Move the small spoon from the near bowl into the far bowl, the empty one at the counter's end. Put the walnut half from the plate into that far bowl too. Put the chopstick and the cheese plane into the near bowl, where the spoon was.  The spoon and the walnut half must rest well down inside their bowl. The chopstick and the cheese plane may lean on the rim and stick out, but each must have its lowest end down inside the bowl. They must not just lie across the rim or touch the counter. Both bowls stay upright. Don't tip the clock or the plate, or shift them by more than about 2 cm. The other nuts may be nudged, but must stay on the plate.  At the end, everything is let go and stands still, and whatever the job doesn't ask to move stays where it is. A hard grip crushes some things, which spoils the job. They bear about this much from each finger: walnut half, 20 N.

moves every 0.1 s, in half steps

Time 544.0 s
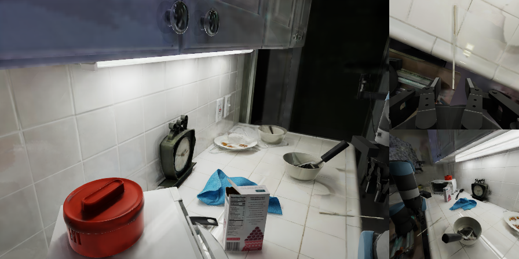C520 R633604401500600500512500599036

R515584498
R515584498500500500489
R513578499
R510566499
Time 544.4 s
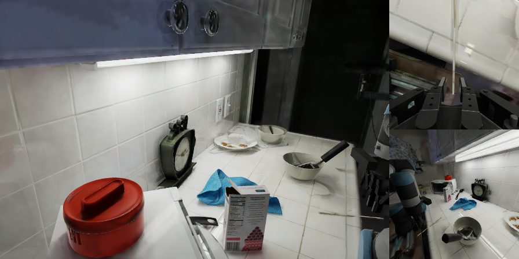C520 R635614401500600500512500599021

R506554499
R503538499
R502524501
R502512501
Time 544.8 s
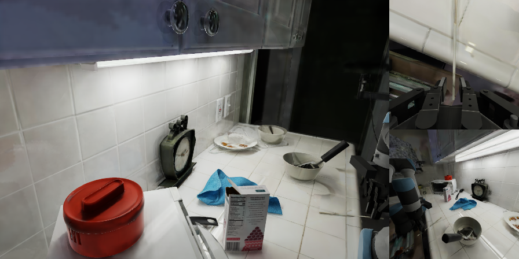C520 R636619400500600500512500599021

R501506503
hold
hold
hold
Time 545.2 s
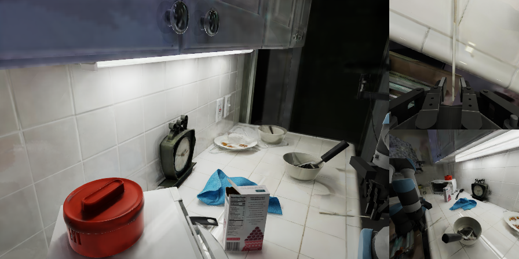C520 R636619401500600500512500599021

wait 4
R500502500
R500504500
R500506500
R501506498
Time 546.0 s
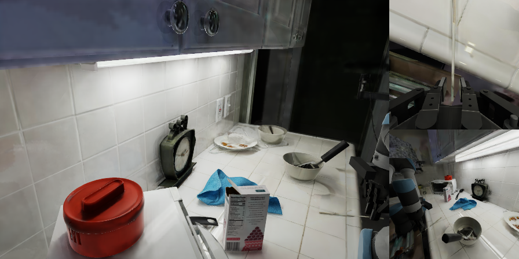C520 R636620401500600500512500599021

R501508498
R501506498
R501506498
R500506500
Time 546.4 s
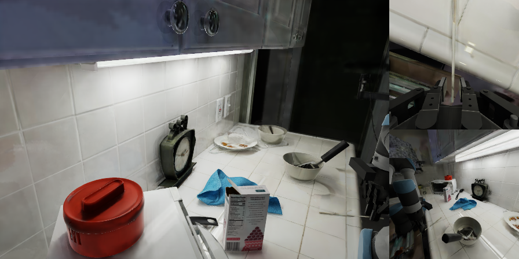C520 R636620401500600500512500599021

R500506500
R500506500
R501504498
hold
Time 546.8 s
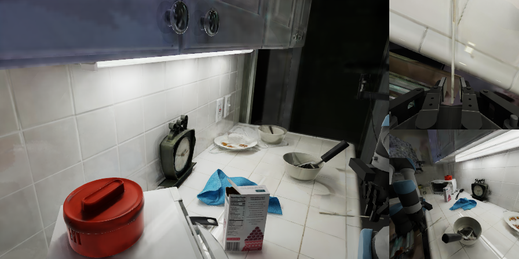C520 R636621401500600500512500599021

hold
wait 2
R500500500500500500479
R500500500500500500479
R500500500500500500479
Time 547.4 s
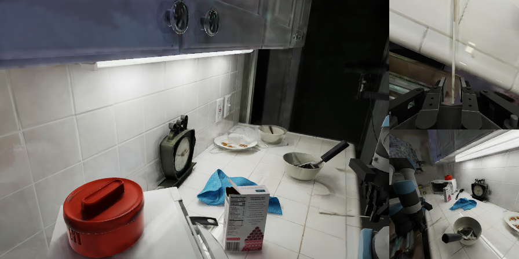C520 R636621401500600500512500599018

hold
R500500500500500500485
hold
hold
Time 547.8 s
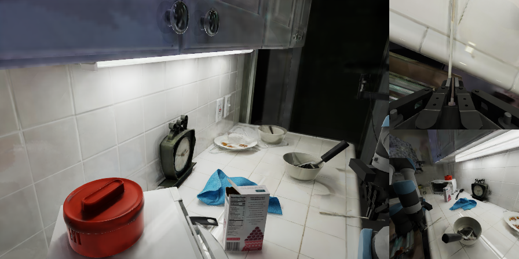C520 R636621401500600500512500599004

R500482500
R500462500
R500422500
R500386500
R499358509
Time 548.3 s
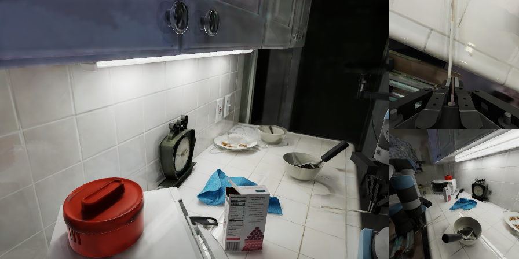C520 R636614401500600500512500599004

R497340517501502498496
R490354550499508494496
R484372582498512492496
R476406624498518489496
